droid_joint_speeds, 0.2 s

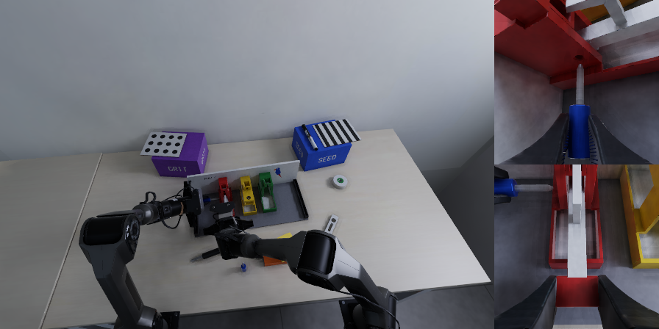R joints 65 127 -84 -55 43 99, 320 88 49, 66 6 -75, 10 -100 0, 31. L joints 1 115 -50 80 -39 8, 407 178 51, 51 -60 -62, -81 -8 -58, 16. Camera -77 17 874, 62 -1 -79, -6 -100 -3

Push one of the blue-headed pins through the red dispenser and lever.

[-0.01, -0.01, 0.01, 0.00, 0.00, -0.01, 0.95, 0.00, 0.02, 0.00, 0.01, 0.00, -0.03, 1.00]
